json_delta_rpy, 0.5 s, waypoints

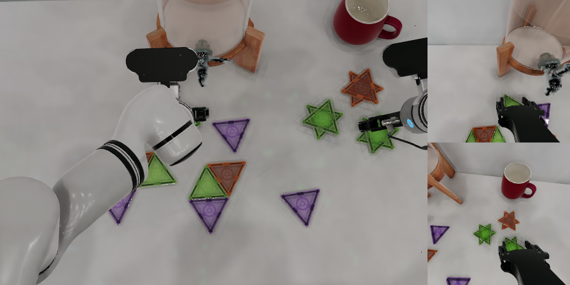R 412 -315 33, 22 2 -97, 9 -100 0, 62. L 470 41 30, 36 -2 -93, -8 -100 -1, 62. Camera 169 14 928, 26 -3 -97, -11 -99 0

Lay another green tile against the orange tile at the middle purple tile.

{"right": {"position": {"x": -0.2, "y": -0.1, "z": -0.1}, "rotation": {"roll": 0.0, "pitch": 0.1, "yaw": 0.0}, "grip": 1.00}, "left": {"position": {"x": -2.1, "y": -3.2, "z": -11.8}, "rotation": {"roll": -0.3, "pitch": -0.9, "yaw": 0.0}, "grip": 1.00}}
